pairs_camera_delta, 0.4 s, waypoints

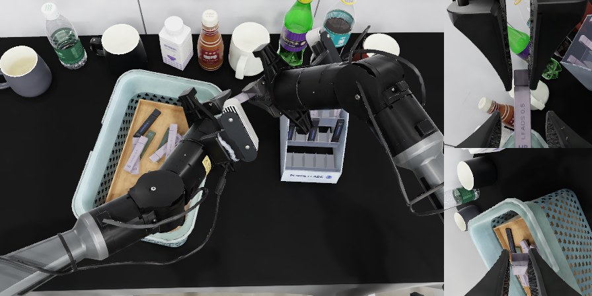R 52 -87 673, -54 -6 84, 51 77 39, 13. L 13 -66 681, 41 -61 68, 48 78 40, 35. Camera 856, 1 -41 -91

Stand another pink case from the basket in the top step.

R: position x=+44 y=-20 z=+14 rotation rx=+6.5 ry=+12.4 rz=-13.4 grip=-5 | L: position x=-42 y=+30 z=-6 rotation rx=-12.6 ry=+1.1 rz=-17.2 grip=+2
